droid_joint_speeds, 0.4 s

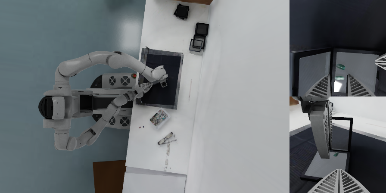R joints -75 -12 -48 -107 29 -41 -28, 553 156 24, 76 43 -50, 49 -87 0, 0. L joints -7 23 118 -56 -44 49 -56, 608 223 24, 0 0 -100, -91 -42 0, 28. Camera 495 112 2003, 0 -3 -100, 100 1 0

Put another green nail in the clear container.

[0.00, 0.00, 0.00, 0.00, 0.00, 0.00, 0.00, 1.00, 0.02, -0.04, 0.01, 0.11, 0.03, -0.07, -0.09, 0.89]
